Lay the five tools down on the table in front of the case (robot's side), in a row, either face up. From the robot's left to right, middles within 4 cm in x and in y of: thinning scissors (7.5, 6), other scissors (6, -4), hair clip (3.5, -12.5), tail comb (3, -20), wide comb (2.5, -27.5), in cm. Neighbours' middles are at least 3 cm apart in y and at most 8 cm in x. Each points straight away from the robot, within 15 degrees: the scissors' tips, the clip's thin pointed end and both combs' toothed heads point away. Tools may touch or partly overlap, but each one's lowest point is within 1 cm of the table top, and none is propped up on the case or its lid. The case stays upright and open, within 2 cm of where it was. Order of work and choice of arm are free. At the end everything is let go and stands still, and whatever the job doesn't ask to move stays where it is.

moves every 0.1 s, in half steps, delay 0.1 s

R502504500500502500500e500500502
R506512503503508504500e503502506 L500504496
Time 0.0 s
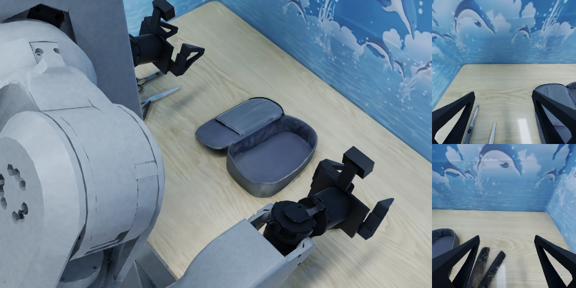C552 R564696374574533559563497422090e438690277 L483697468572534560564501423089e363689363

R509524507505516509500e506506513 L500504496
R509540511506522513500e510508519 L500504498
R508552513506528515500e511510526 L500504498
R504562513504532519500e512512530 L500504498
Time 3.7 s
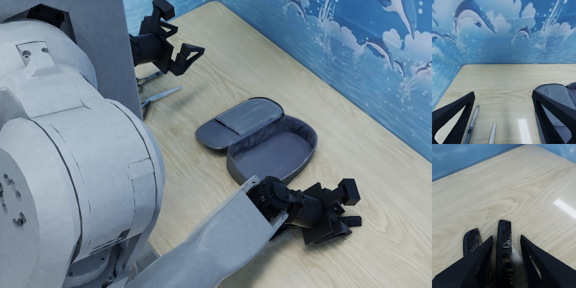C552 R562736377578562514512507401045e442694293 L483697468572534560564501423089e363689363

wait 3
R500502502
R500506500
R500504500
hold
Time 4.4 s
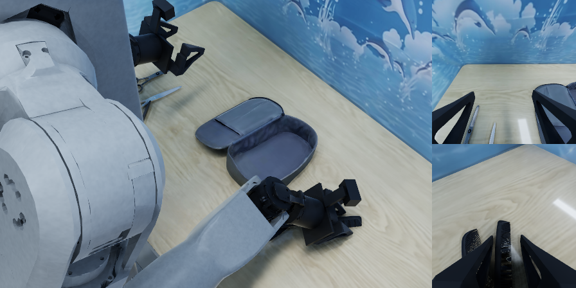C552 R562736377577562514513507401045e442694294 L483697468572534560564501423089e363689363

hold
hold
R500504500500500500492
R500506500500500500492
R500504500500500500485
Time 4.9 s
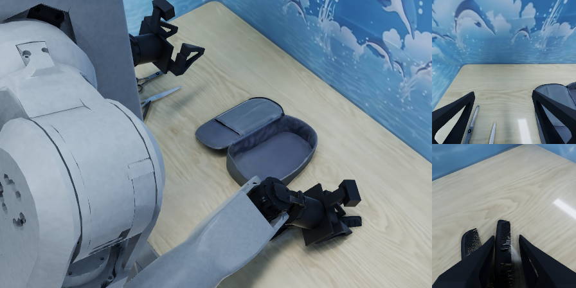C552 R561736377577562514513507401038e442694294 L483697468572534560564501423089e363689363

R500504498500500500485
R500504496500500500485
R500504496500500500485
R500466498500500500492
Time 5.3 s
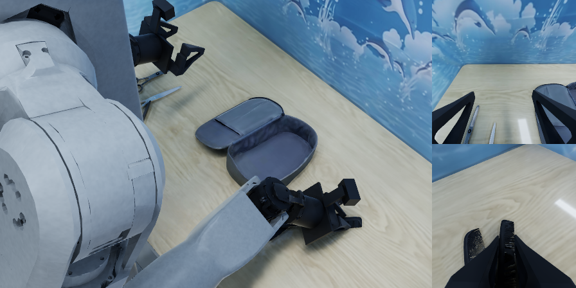C552 R561736378577561516514508401025e442694294 L483697468572534560564501423089e363689363

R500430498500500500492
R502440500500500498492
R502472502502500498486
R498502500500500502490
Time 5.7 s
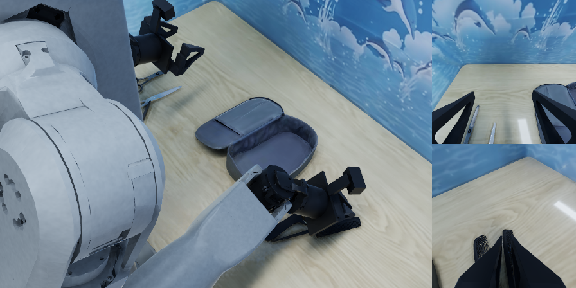C552 R562727378578561516514508401011e442694294 L483697468572534560564501423089e363689363

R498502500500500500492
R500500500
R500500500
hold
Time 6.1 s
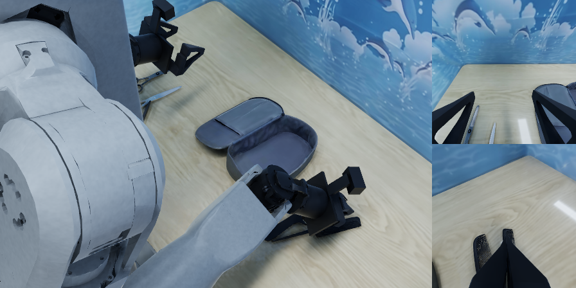C552 R562727378578561515514507401000e442694294 L483697468572534560564501423089e363689363

hold
R487498494500494500540
R477496489500488500540
R471498486500488500536
R479498487498490500516
R485502494500490500505
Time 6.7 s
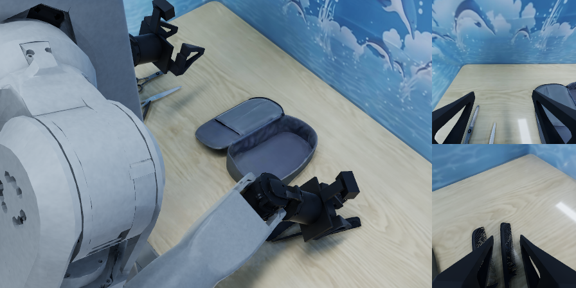C552 R558728376577561519519507402045e440693288 L483697468572534560564501423089e363689363

R486504496500490500500e492494485
R489508495500492500500e490494487
R489510493500494502500
R489508495500494502500
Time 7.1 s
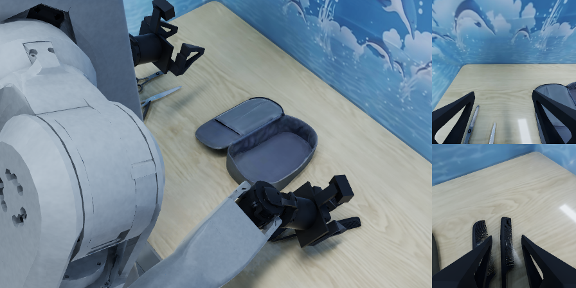C552 R556729375575561524525507403048e439692284 L483697468572534560564501423089e363689363

R495504495
hold
hold
hold
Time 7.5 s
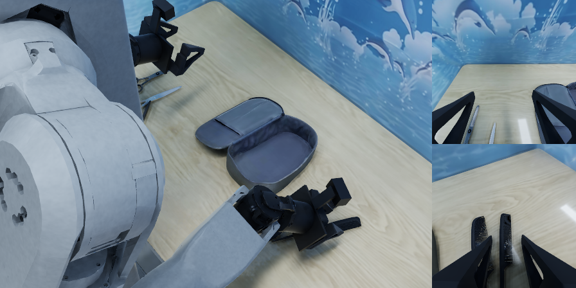C552 R555730374575562525527507404048e439691283 L483697468572534560564501423089e363689363

hold
R506512503
R511522505500498500500
R516524504
R518518504
R516510504
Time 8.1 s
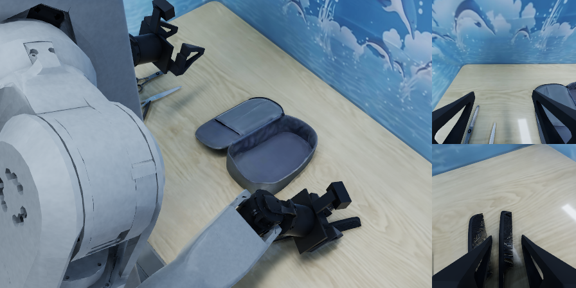C552 R556734375574562526528507404048e440692283 L483697468572534560564501423089e363689363

R511512505502498498500
R512512503
R512514501
R512512503
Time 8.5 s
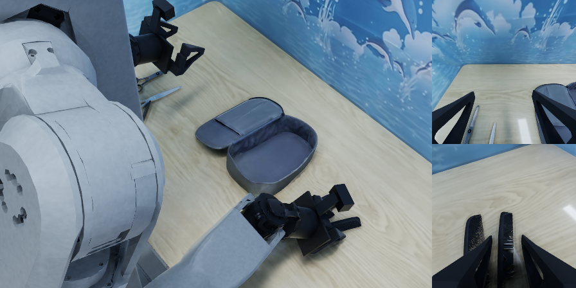C552 R557736375574562527529507405048e442692283 L483697468572534560564501423089e363689363

R508508503
R504506500
R502506500
R502506500
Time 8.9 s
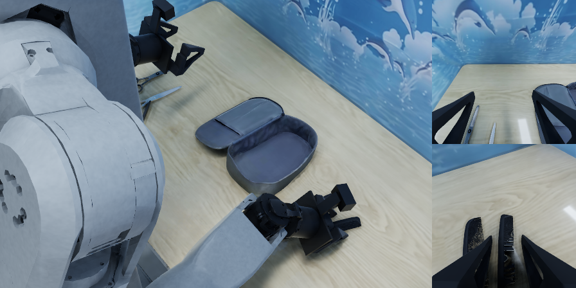C552 R558736376574561527529508405048e443693283 L483697468572534560564501423089e363689363

R502506498
R502506498
R500506498
R500506498
R500506498
R500504498
R500504498
R500506498
R500506498
R500504500500500500492
R500504498500500500492
R500506500500500502485
R498504502500500502485
R498504500498500502485
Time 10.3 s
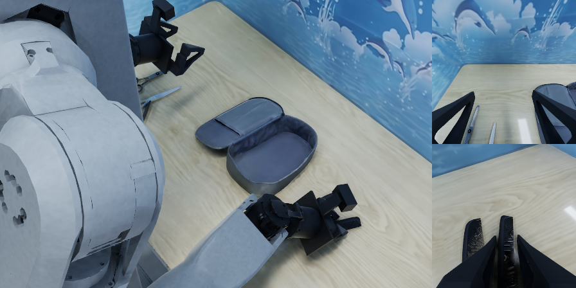C552 R559736377574561529530509405026e443693283 L483697468572534560564501423089e363689363

R499504494496500500485
R501504494498502500485
R500502496498502500486
R502502496498502500492
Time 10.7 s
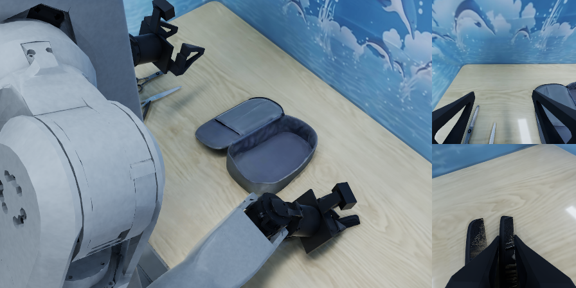C552 R558736377574561529530509405024e443693284 L483697468572534560564501423089e363689363

R500502496498500500492
R500464498500500500492
R500426498
R497438506
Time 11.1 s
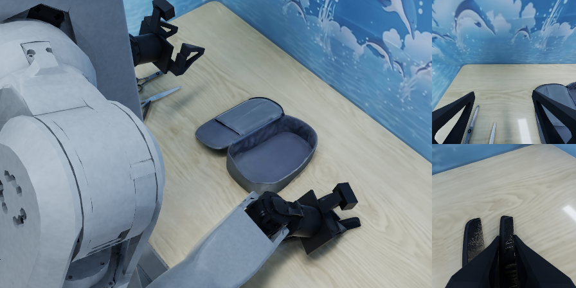C552 R559735375574563526528506404024e443693284 L483697468572534560564501423089e363689363

R498462516506498497490
R494488513
R494490513
R494488515506498499490
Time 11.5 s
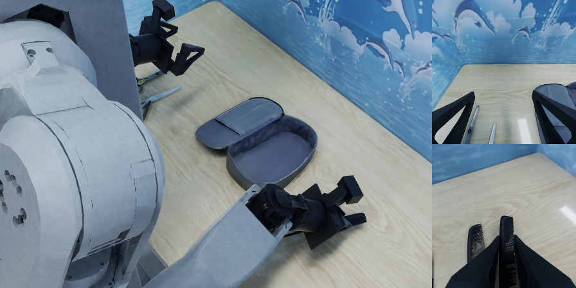C552 R560729374574562525528505404024e443693284 L483697468572534560564501423089e363689363

R496488516506498499490
R497490510
R499492506
R500494504
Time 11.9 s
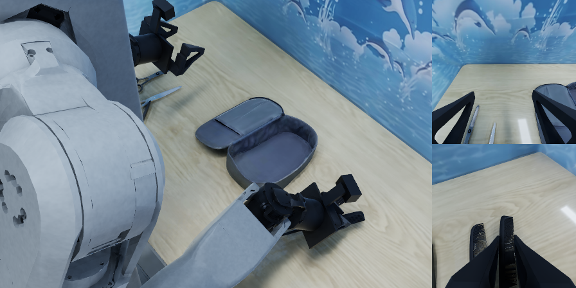C552 R559729375574562526528506404024e443693284 L483697468572534560564501423089e363689363

R500496502
hold
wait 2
R469494502502492500490
R439490505502484502490
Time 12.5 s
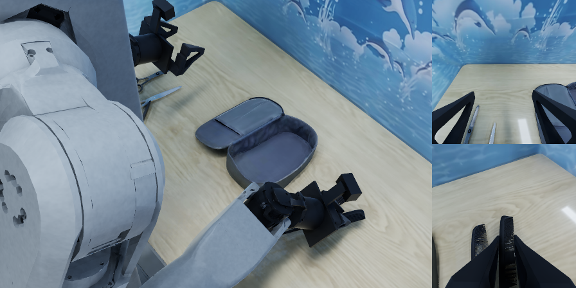C552 R558728376574561527529507405024e442692283 L483697468572534560564501423089e363689363

R427492501502482502490
R432500494500478502490
R432500496502472502490
R450500494502480500490
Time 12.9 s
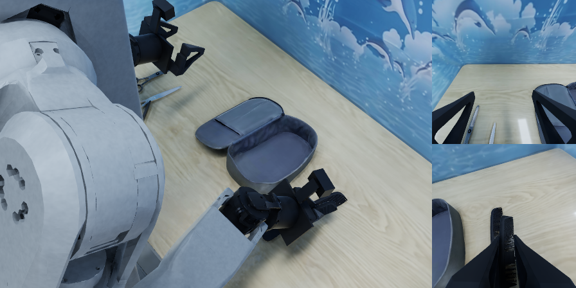C552 R544726379568562540543511410024e438688273 L483697468572534560564501423089e363689363

R451502492502478500490
R438504498502470502490
R456500499502478500490
R457510491500480502490
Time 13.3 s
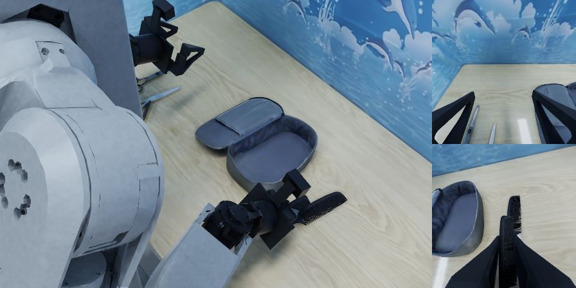C552 R531726379557561555560514421024e440683259 L483697468572534560564501423089e363689363

R441510501502472502490
R456506499502478502490
R457514493500482502490
R450516498502480502490
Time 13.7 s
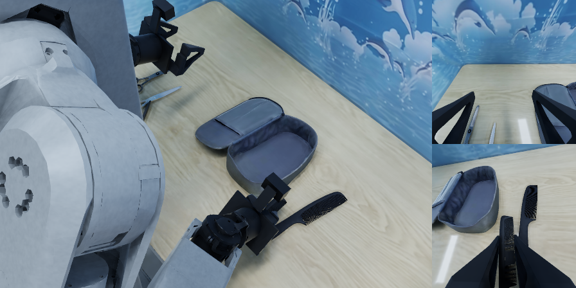C552 R522727379548561563569517430024e443679251 L483697468572534560564501423089e363689363

R445516501502476502490
R461524493498486500490
R474524497498494500490
R478524499
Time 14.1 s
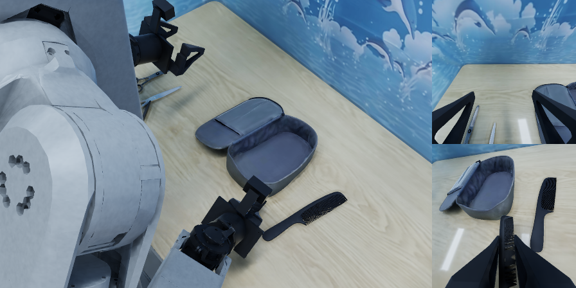C552 R513729380540560570577519439024e446676246 L483697468572534560564501423089e363689363

R478522499498496500490e511496491
R484516500e513498492
R490514499
R499514496
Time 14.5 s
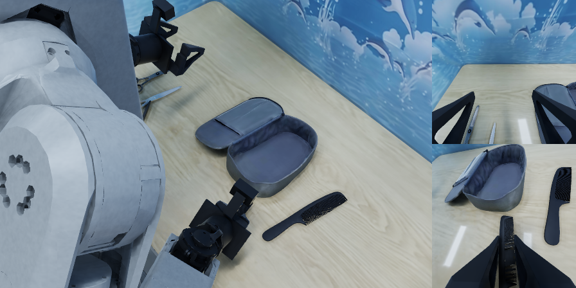C552 R507733381537560571579520442024e446676245 L483697468572534560564501423089e363689363

R494512497500498500490
R490512499
R494512497
R498508498
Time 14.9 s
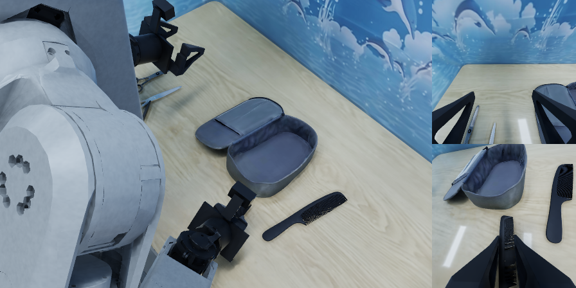C552 R506734381537560571579520442024e447675245 L483697468572534560564501423089e363689363

R500506498
R502504498
Re510500497
hold
R502504498
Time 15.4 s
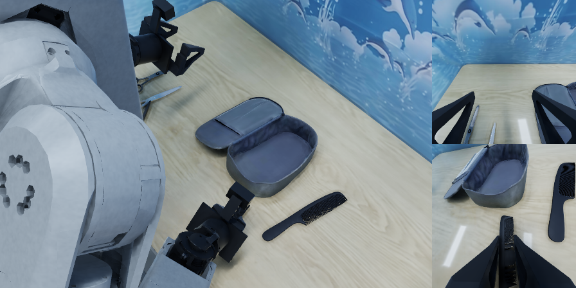C552 R506735381537560571579520442024e447675244 L483697468572534560564501423089e363689363

R502502498
hold
hold
R502500500500500500516 L476506483495504505500
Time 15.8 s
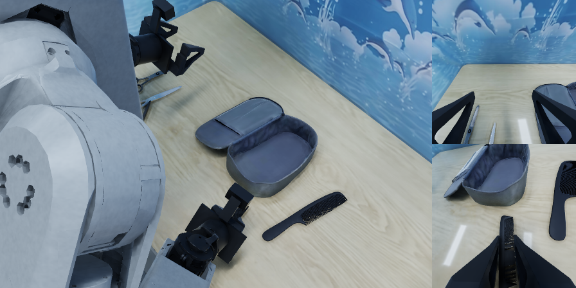C552 R505735381536560571579520442024e447675244 L483697468572534560564501423089e362688363

R502500500500500500516 L452514466490508513500
R502500500500500500511 L435518458488510517500
R502486498 L431522457488510519500
R502470496 L435520456488510517500
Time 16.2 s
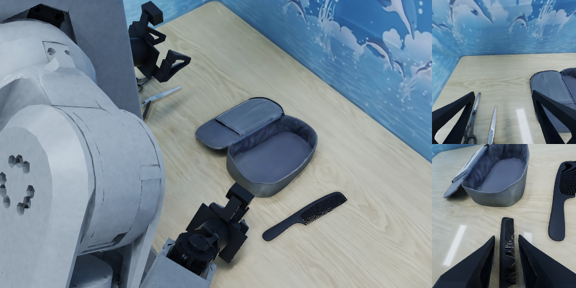C552 R506735381537560571579520442038e447675244 L474699462572544554560501420089e354684361

R505460495 L437518456488510517500
R530464500498506500500 L435518458488510517500
R550480500492512501500e510516519 L435518458490512517500
R564482506492516499500e508526533 L435518456490512519500
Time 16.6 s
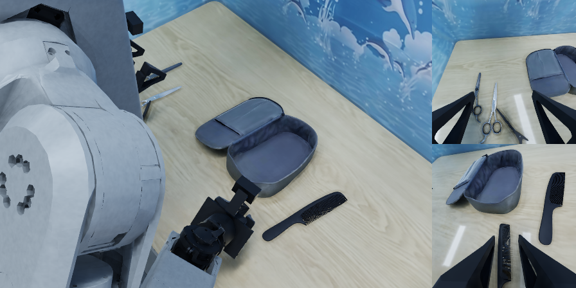C552 R511730379539563567576518438038e448676245 L460703453570557544553500415089e340675359

R563478512494518497500 L435520456490510519500
R559482511494522499500 L437518456490510517500
R549486512494522501500 L437518454490510519500
R551490512494520503500 L435518456490510519500
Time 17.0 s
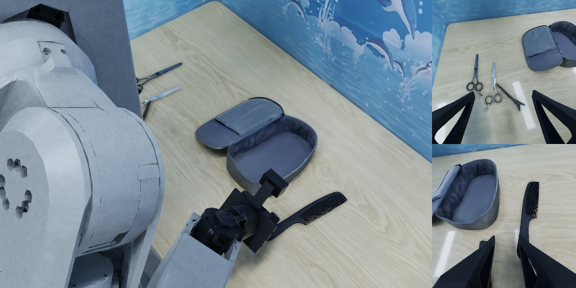C552 R523727380548566558568513428038e447681252 L450706446565567536548500412089e330666358

R553492511494520503500 L437516458492512517500
R551494508494520501500 L442516461492510517500
R533498510496514501500 L459514471494506513500e487472474
R527504511498508502500e515516526 L482506486497504506500e510494467
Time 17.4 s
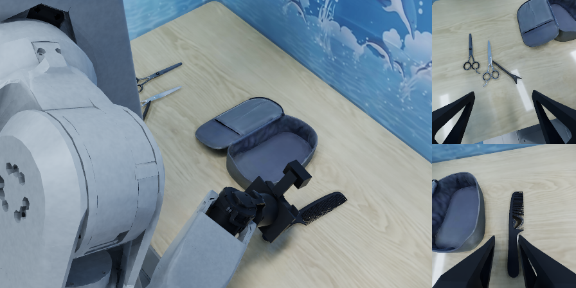C552 R533725382555569547557510418038e446687264 L437710437558577525540500408089e321656357

R529510508e526514515 L494502497
R532510504496504500500
R526508503
R517506506e519508508 Le512506483
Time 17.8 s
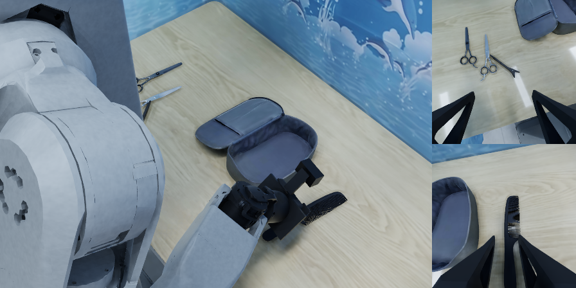C552 R538727382557570544554509416038e448689267 L436710436558578525540499409089e321655354

R513506506500502500500e520506504 Le517508480
R516506504
R516506502498504500500
R514504504
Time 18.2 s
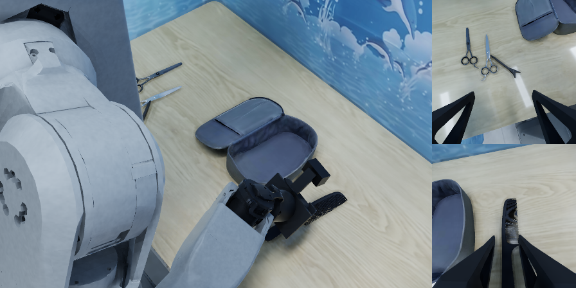C552 R542729383557570542553508415038e451690269 L436710436558578526540500409089e323656351

R510502503e518504502 Le517506478
R504502502e516502498 Le517506478
hold
hold
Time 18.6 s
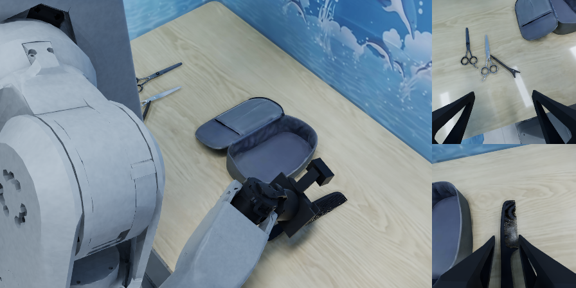C552 R543729383557571542552508415038e453691270 L436710436558578525540500408089e325657350

hold
hold
hold
hold
hold
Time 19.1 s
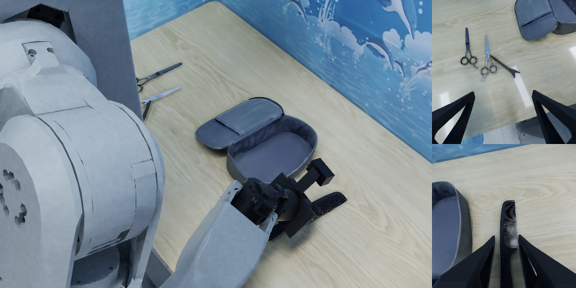C552 R543729383557571542552508415038e453691270 L436710436558578525540500408089e325657350

hold
hold
hold
R506512503500500500524
R509522505500500500524
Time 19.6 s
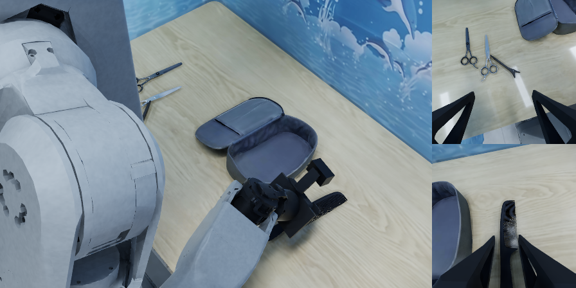C552 R543729383557570542552508415044e453691270 L436710436558578525540500408089e325657350

R511524505500500500512
R509518505
R507514505
R508514503e521502495
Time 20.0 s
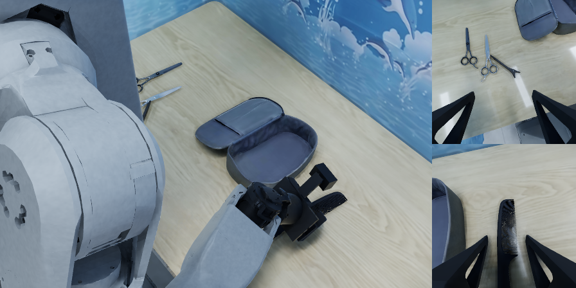C552 R545734384558571541551508415061e455691270 L436710436558578525540500408089e325657350

R505514505e523500495
R508512503
R508510501
R504506500
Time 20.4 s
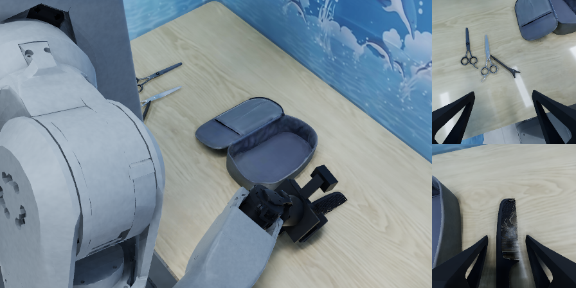C552 R546736385557570542552508415061e458691270 L436710436558578525540500408089e325657350

R502504500
R500504498
R500504498
R500504498
R500504498
R500504498
R498504498
R500504498
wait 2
R498504500500500502492
R498506500500500502492
R498506502500498502485
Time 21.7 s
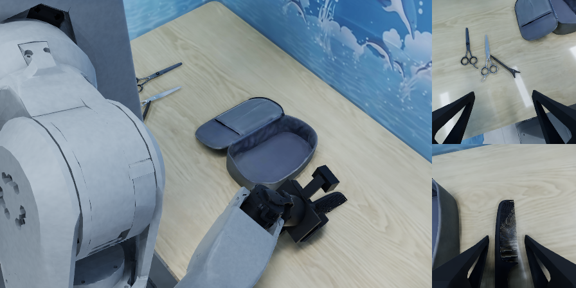C552 R547736385558570541551508415056e458691270 L436710436558578525540500408089e325657350

R496504503500498502485
R495504505502498502485
R493504505502498502485
R494504501500498502485
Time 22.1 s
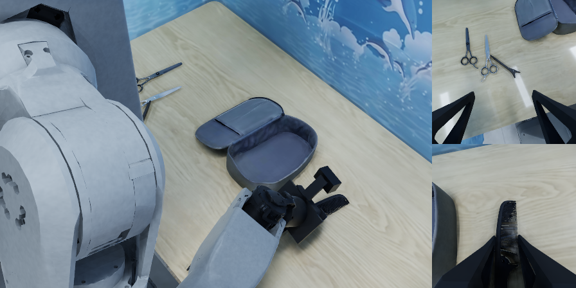C552 R548737384558570541551508415036e459691270 L436710436558578525540500408089e325657350

R494502501500498502485
R496464503500498502492
R495428505500498502492
R501436504500500498492
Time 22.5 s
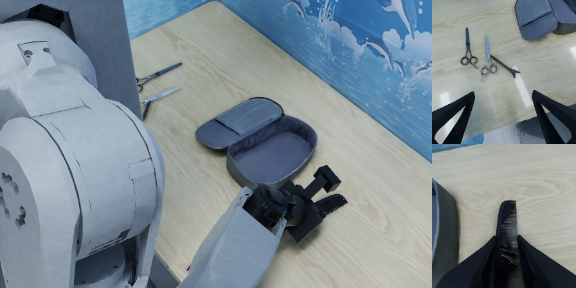C552 R546735385555572541553508416036e459692270 L436710436558578525540500408089e325657350

R507460505505504495490
R508486499
R508490497
R508488497
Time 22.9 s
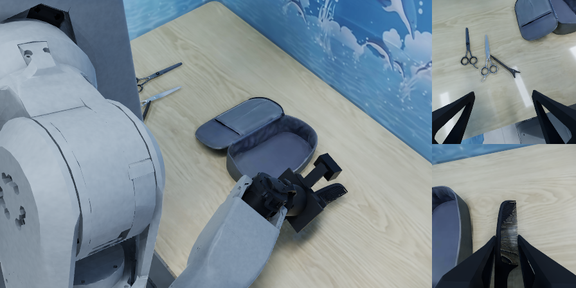C552 R546729386555572543553509416036e458692271 L436710436558578525540500408089e325657350

R508488497
R504490499
R502494498
hold
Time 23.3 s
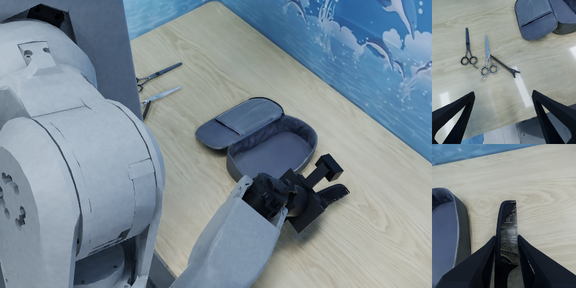C552 R547729386557571542552508415036e458692270 L436710436558578525540500408089e325657350

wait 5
R476494485500494500490
R450490468500488500490
R439492458498486500490
R435502456496480501490
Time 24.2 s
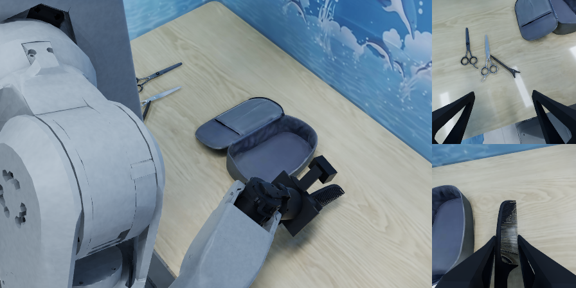C552 R540726380555570544556508418036e457688262 L436710436558578525540500408089e325657350

R434504460498476502490e522450404
R441504458498476500490e530446405
R441512456498476500490
R439518458500478500490
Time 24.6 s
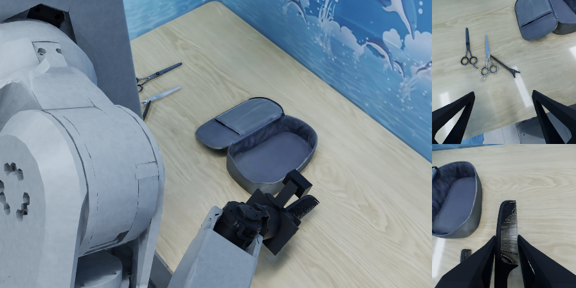C552 R530726374549570552567508426036e459680248 L436710436558578525540500408089e325657350

R440520462498480502490
R459516473498486502490
R474518483498492500490
R477522487
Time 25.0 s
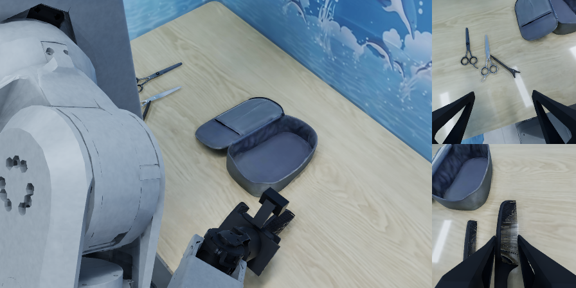C552 R520729368542571556575508434036e461672237 L436710436558578525540500408089e325657350

R475524489500496502490
R477524487e510486485
R483522488498496502490e514488486
R489516493
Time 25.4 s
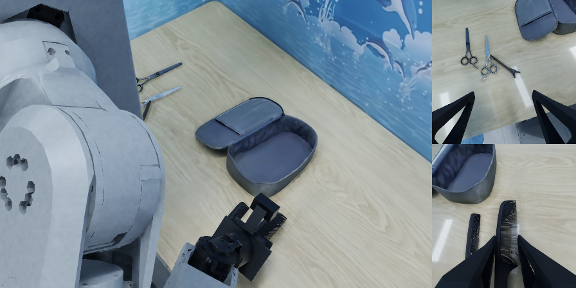C552 R516732367541570558576508436036e462669234 L436710436558578525540500408089e325657350

R491516493500496500490
R487516492
R485518490
R489514493
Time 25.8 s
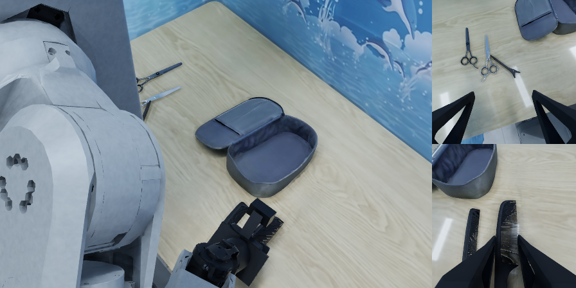C552 R515734366541570559577508437036e463668233 L436710436558578525540500408089e325657350

R492508497e513496496
R496506500e515498496
R498504500
hold
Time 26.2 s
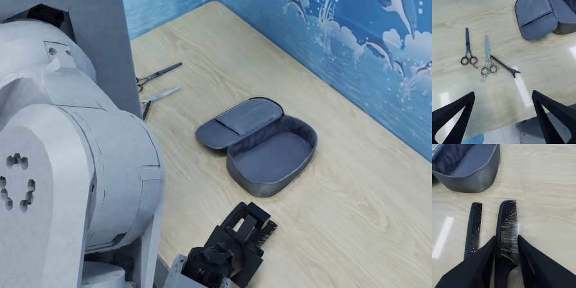C552 R513735365540571559578509437036e463667232 L436710436558578525540500408089e325657350

hold
hold
hold
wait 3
R500502498500500500515 L510506501494486501460
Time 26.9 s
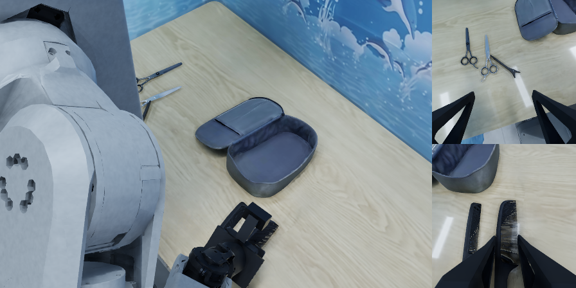C552 R513736365540571559578509437036e464667232 L436710436558578525540500408089e326658349

R498502500500500500515 L522510503486474502460
R500476498500500500511 L530510504482470498461
R502452498 L530510504482470496481
R518438486498500498500 L518514504484470498500e574528453
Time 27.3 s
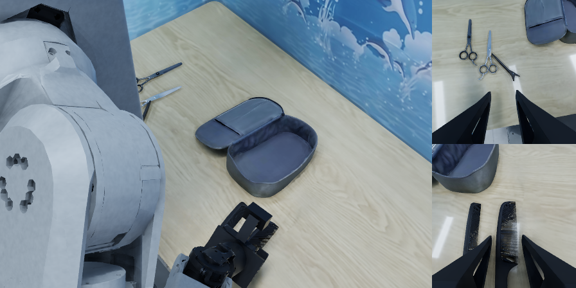C552 R514732365540570559577508437049e465666231 L439712437551581528557492418034e336664344

R528442471496502498500e526468469 L516514500486474496500
R524460469496504498500e528470471 L514512498486482498500e425496600
R528466465497502496500 L510514501486482502500e431502602
R537466460495504495500 L508520501484478502500e468510567
